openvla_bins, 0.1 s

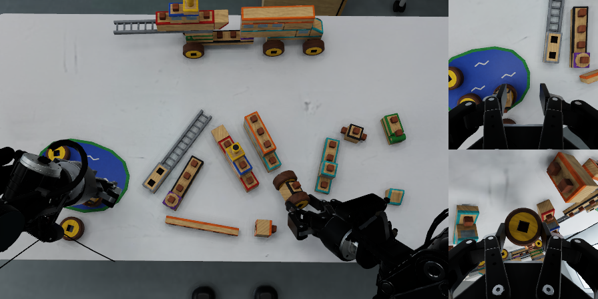R 158 111 930, -45 -34 83, -89 20 -40, 51. L -240 62 885, 12 4 99, 87 48 -12, 45. Camera 1005, 0 -26 -97

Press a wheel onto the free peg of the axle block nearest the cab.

129 129 129 137 130 117 30 128 128 128 128 128 128 134
